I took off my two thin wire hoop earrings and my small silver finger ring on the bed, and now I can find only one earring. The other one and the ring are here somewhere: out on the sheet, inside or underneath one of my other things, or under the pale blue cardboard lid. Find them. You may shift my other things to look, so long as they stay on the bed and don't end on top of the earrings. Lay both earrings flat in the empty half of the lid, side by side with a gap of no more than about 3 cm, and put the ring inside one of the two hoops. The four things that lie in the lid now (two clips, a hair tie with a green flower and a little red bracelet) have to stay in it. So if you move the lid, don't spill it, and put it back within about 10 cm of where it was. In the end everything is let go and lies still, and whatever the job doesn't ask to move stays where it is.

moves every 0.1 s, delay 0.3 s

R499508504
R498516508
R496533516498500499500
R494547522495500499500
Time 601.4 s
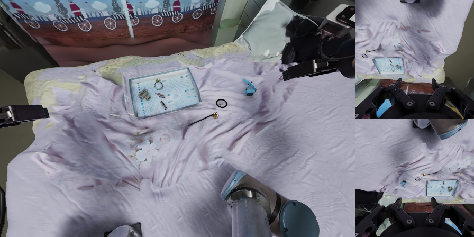C566 R583586326491588546402500480088 L418583292491587549402502478088

R491565530492500498500
R489578536490500498500
R487587540488500497484
R486593542487500497484
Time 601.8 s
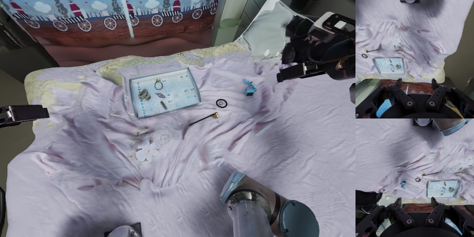C566 R583592329491589544402500480088 L418583292491587549402502478088

R486595543485499497468
R486597543485499497468
R486598543484499496465
R486598543484500496468
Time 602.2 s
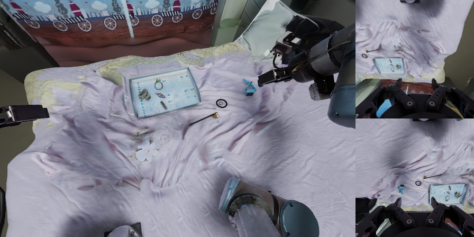C566 R580612338493593536402500480081 L418583292491587549402502478088

R485598543484500496465
R486598543485500496468
R487595541486500496473
R488593538487499497476
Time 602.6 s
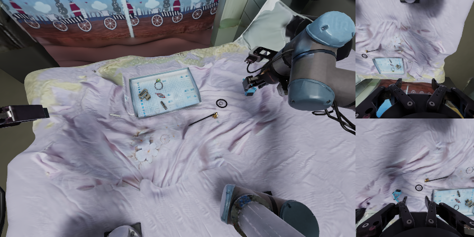C566 R577638350496598521402500479043 L418583292491587549402502478088

R490584531489499498489
R492576524492499498492
R495561517495500499500
R497548511497500499500
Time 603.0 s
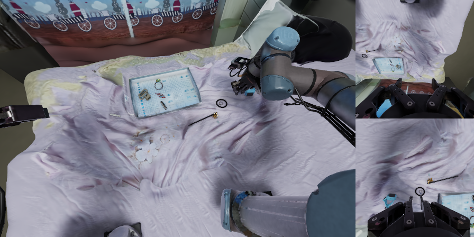C566 R574658359498599511402500479021 L418583292491587549402502478088

R498532506
R499519503
R499511501
R499506500
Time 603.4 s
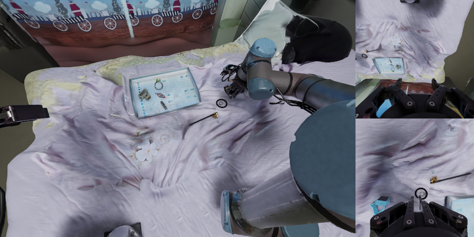C566 R573674364499600506402500479016 L418583292491587549402502478088

R500503500
hold
hold
hold
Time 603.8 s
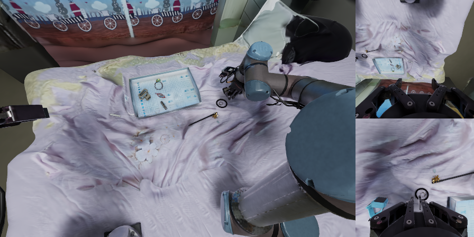C566 R572677364499600505402500479016 L418583292491587549402502478088

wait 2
R499508502499500499500
R499517504
R499526505497500498500
R499531506496500498500
R500532505496500498500
R500531504497500498500
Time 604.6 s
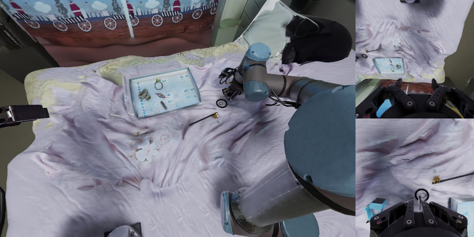C566 R572680364500600504402501479016 L418583292491587549402502478088

R500527503
R500523502
R500518502
R500514501
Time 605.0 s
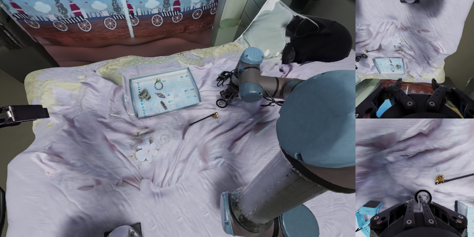C566 R572687365502600501402502479016 L418583292491587549402502478088

R500510500
R500506500
R500503500
hold
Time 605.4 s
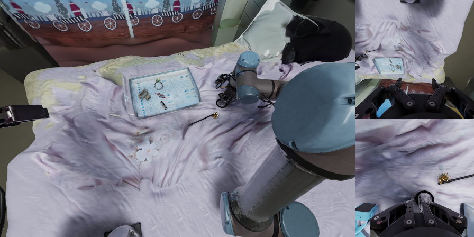C566 R572692366502600500402502479016 L418583292491587549402502478088

R500501500500501500484
R500500500500501500484
R500500500500501500484
hold
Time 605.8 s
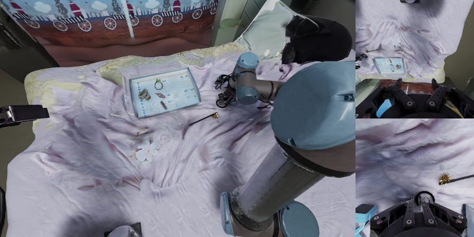C566 R572693366502600500402502479016 L418583292491587549402502478088

R500500500500500500491
R500500500500500500492
R500500500500500500492
hold
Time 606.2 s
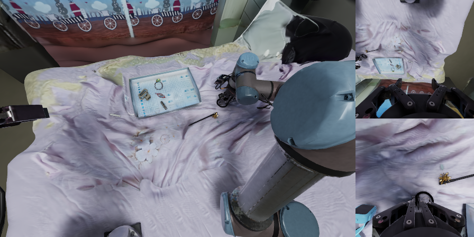C566 R572693366502600500402502480008 L418583292491587549402502478088

R500493500
R500486500
R506476501
R511466504
R522468507
R531473509
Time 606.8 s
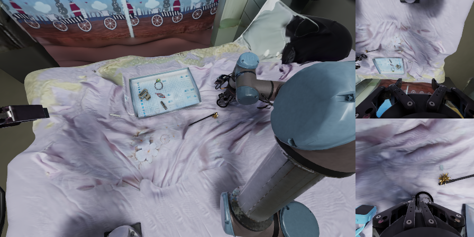C566 R572693365502600500402502480007 L418583292491587549402502478088

R536482510500499499493
R539490510
R536499509
R533505509501500499493
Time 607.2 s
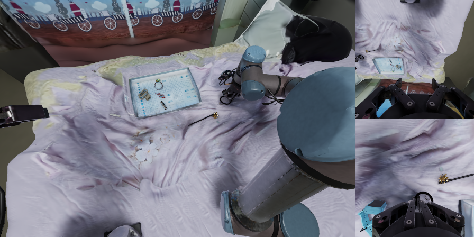C566 R577685367502600500402502479007 L418583292491587549402502478088

R526511507
R520515506
R513516504
R508516502
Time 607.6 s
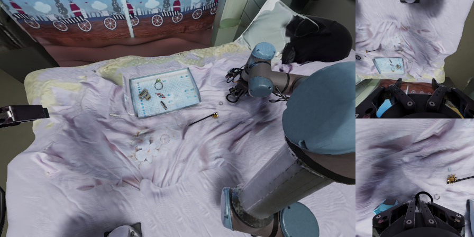C566 R586685369503600500402503479007 L418583292491587549402502478088

R505514501
R503511500
R502508500
R502505500
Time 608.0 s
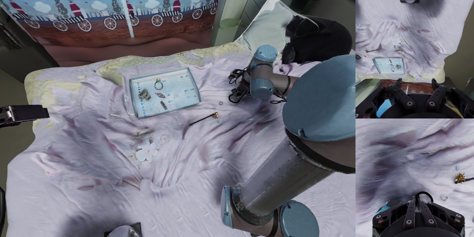C566 R588688370503600501402503479007 L418583292491587549402502478088

R501503500
hold
hold
hold
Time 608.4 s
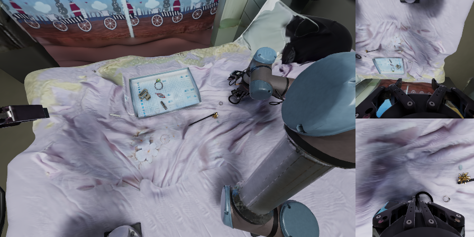C566 R589691370503600501402504479007 L418583292491587549402502478088

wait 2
R500500500500500499514 L505505504
R500500500500500499509 L511511508
R500500500500500499509 L522522516500495498500
R499500500500500500509 L531532523499490496500
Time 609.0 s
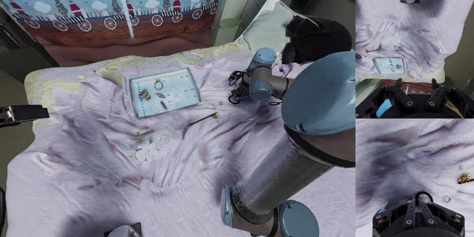C566 R589691370503600501402504479007 L418583292491587549402502478088

R499491500 L543544531498482493500
R499482500 L551553537497476491500
R494465501 L558559541497469489500
R490450504 L562563544496464487500
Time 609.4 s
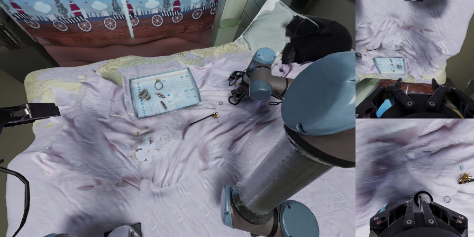C566 R589691370504600501402504479017 L422588295490587548403503475088

R477442506503500501500 L564565545496459485485
R466439509505499502500 L565566545495456484485
R454442511510499503500 L566567545495454483474
R446446513513499504500 L566568545495452483474
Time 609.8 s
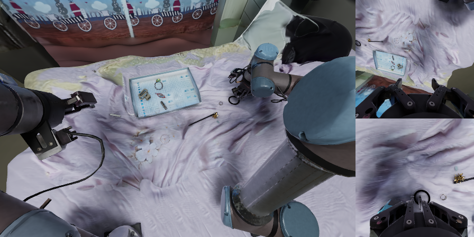C566 R588683370504600500402504479016 L437603306487590542415512449088

R440450514516500506500 L566568545495451483474
R436453516518500506500 L567567546495451482479
R438458514518500507500 L567567546495452482475
R440461513517500507500 L567567546495453483479
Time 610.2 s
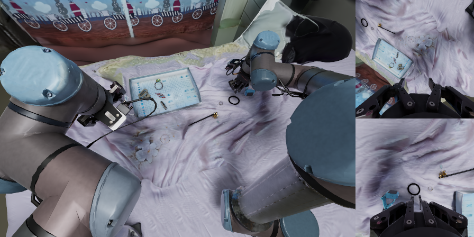C566 R576669373502600509402503479016 L453619317486593533443519420065

R450468511515499506500 L563571545495455484475
R459473509512499505500 L560574544495457484478
R473482506508499503500 L549578539496461486486
R483488504505500502500 L539581534497465487489
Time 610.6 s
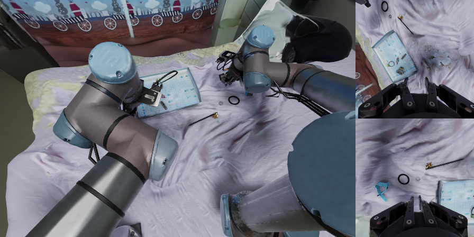C566 R564661376497598521402502479016 L467633327488596524478521405048

R491493502503500501500 L526576527497474490500
R495495501 L515570520498482493500
R498497500 L507557514499489496500
R499497500 L502546509499494498500
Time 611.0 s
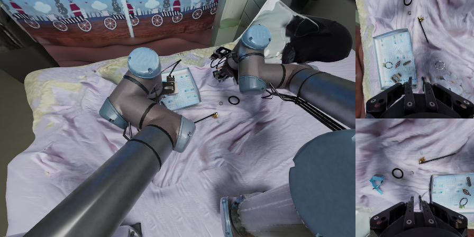C566 R556656377494595529402500479016 L480654338494598517516518403030

R499498500 L501531505500497499500
L500520503
L500511501
L500506501
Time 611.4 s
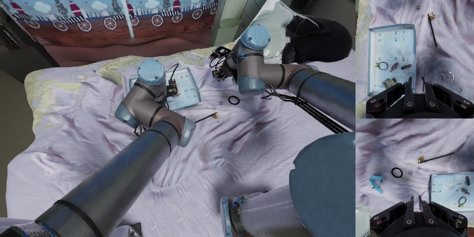C566 R555655377494595530402500479016 L482667341495599516525516405030

L500503500
L500502500
hold
hold
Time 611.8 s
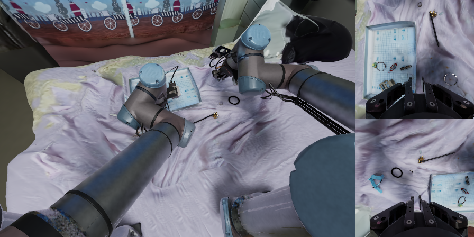C566 R555655378494595530402500479016 L482669341496599516526517405030

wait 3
L499508502
L499517504
L498526505
L498532506
L498533506
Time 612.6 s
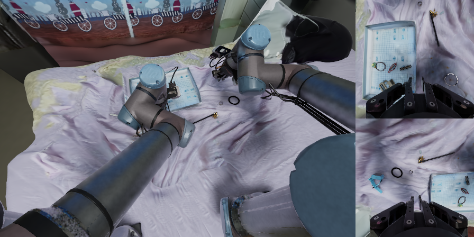C566 R555655377494595530402500479016 L482671342496599516526517405030

L498533506
L498529505
L499525504
L499520503
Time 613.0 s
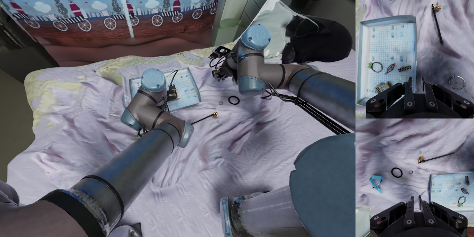C566 R555655377494595530402500479016 L482677343496599516526517405030

L499516503
L499511502
L500507501
L500503501500500500470
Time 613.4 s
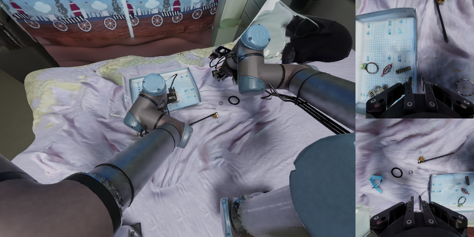C566 R555655377494595530402500479016 L481684344496599516526517405030

L500502501500500500470
L500501500500500500470
hold
L500500500500499500482
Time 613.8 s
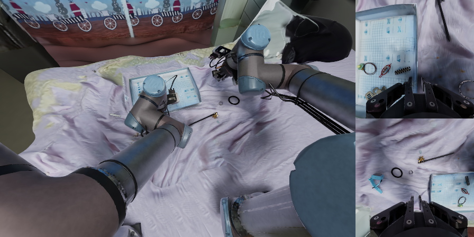C566 R555655377494595530402500479016 L481686344496599516526517405030

hold
hold
hold
hold
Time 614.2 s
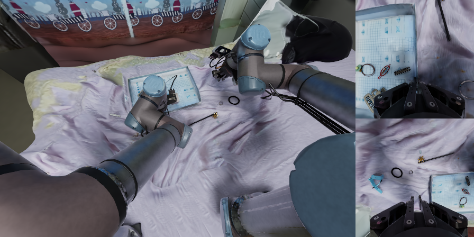C566 R555655377494595530402500479016 L481686344496599516526516405003

hold
hold
hold
L500493501
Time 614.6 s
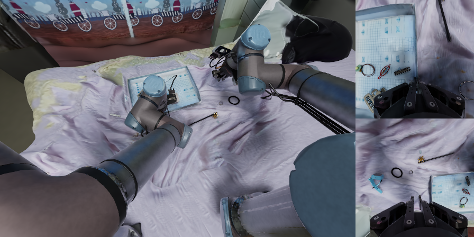C566 R555655377494595530402500479016 L481686344495599516527516405003

L499487501
L498473500
L497462500
L496454500
L495449500
L495453500
L496459499
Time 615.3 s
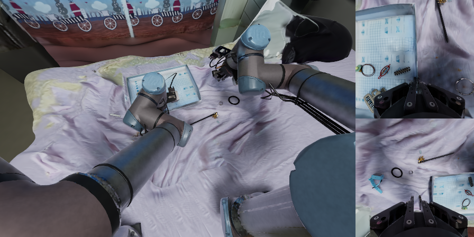C566 R555655377494595530402500479016 L481680344495599516527516405003

L497471499
L498481500
L499489500
L499494500
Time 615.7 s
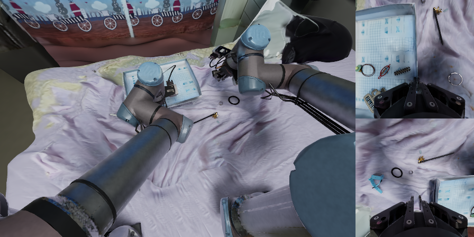C566 R555655377494595530402500479016 L480670344495599516527516405003

L500497500
L500498500
hold
hold
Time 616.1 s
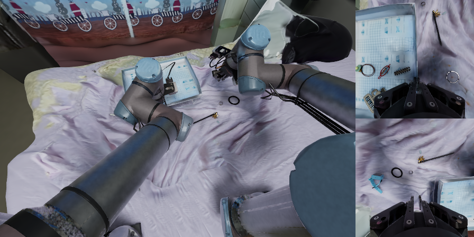C566 R555655377494595530402500479016 L479667344495599516527516405003

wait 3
L492500499
L484500497
L465500493
L450500489
L433500485
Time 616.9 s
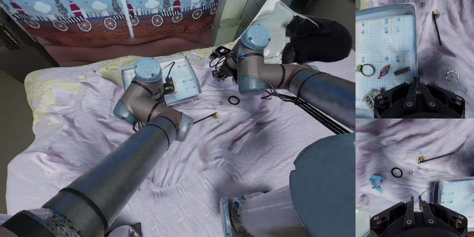C566 R555655377494595530402500479016 L479666344496599516527516405003

L421500482
L413500480
L408499478
L406499478
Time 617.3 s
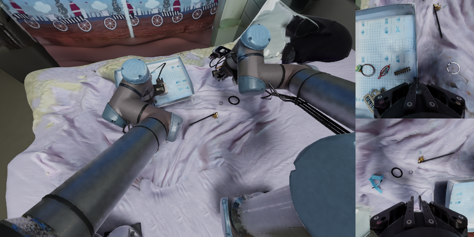C566 R555655377494595530402500479016 L468666342496599516527516405003

L405499477
L406499478
L406500478
L414500480
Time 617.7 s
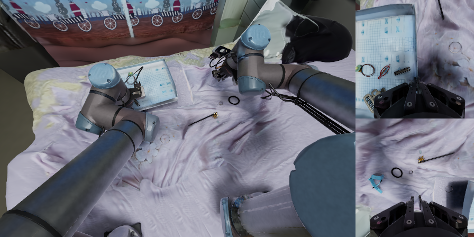C566 R555655377494595530402500479016 L446666337496599516527516405003

L422500481
L438500484
L451500487
L467500492
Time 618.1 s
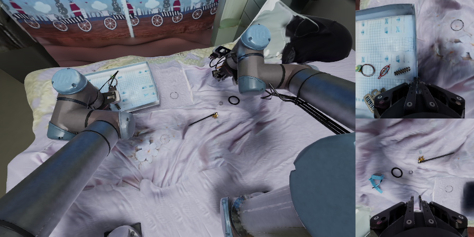C566 R555655377494595530402500479016 L424665332496599516527516405003

L480500496
L489501498
L495501499
L498501499
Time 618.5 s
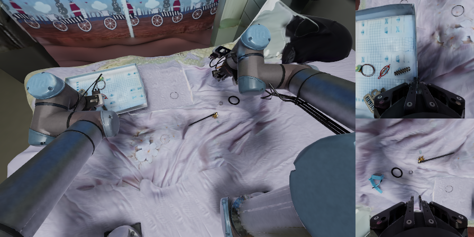C566 R555655377494595530402500479016 L411665329495599516527517405003

hold
hold
hold
hold
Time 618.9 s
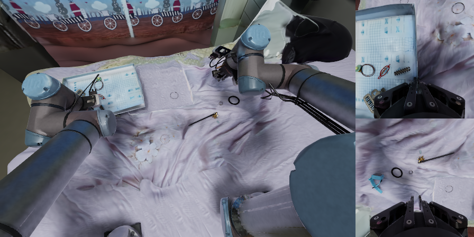C566 R555655377494595530402500479016 L409665329495599516527517405003

R492501500
R484502500
R468504499497500500500
R454506499494500500500
R436509498491500499500
R423510498489500499500
R412512497487500499500
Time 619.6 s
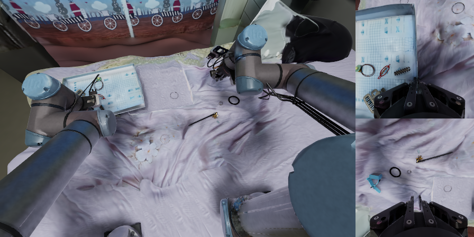C566 R551655378494595530402500479016 L409665329496599516527516405003

R406512497486500498500
R403514496485499498500
R401516496485499498500
R409525496485499498500
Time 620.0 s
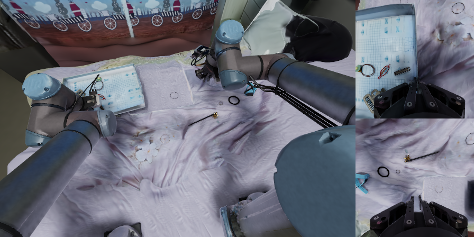C566 R534657377494597522402499479016 L409665328496599516527516405003

R416533496486500498500
R437541496488500499500
R454547496490500499500
R472543497493500499500
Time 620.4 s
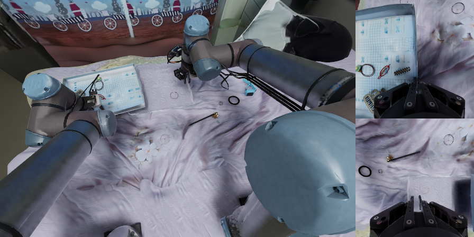C566 R509662377496600508402497479016 L409665328496599516527516405003

R484539497495500500500
R491527498
R495518499
R497510499
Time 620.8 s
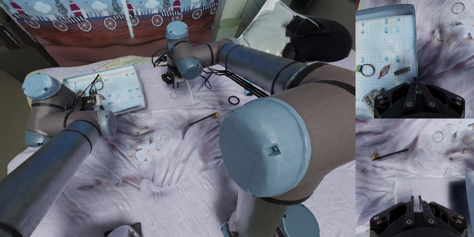C566 R499671376496600501402497479016 L409665328496599516527516405003

R499506499
R499504499
R500503499
R500503499
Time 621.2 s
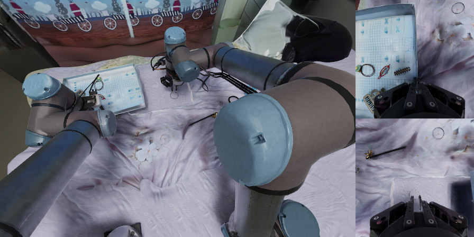C566 R497676376496600499402496479016 L409665328495599516527516405003

R500502499
hold
hold
hold
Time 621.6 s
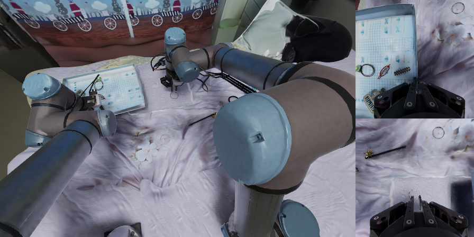C566 R497676376496600499402496479016 L409665328495599516527516405003

hold
R497508501501500501500
R495516502503500502500
R492525503504500503500
R490531504505500505500
R490533504505500505500
R491533504505500505500
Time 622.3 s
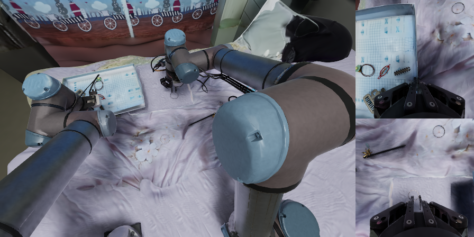C566 R496679376495600500402495479016 L409665328495599516527516405003

R493529503504500503500
R494526503503500502500
R496521502
R497518502
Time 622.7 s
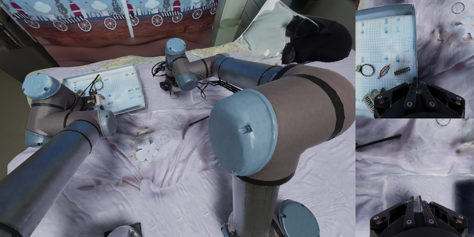C566 R494686377491600504403492479016 L409665328495599516527516405003

R498513501
R499510501
R499507501
R499506501
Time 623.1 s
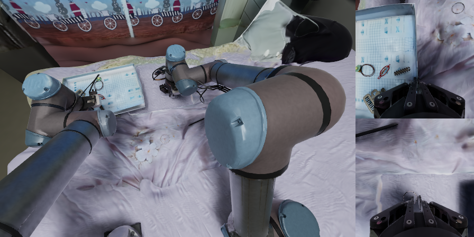C566 R493692377490599506403492479016 L409665328495599516527516405003

R499504501
R500503500
R500501500
hold
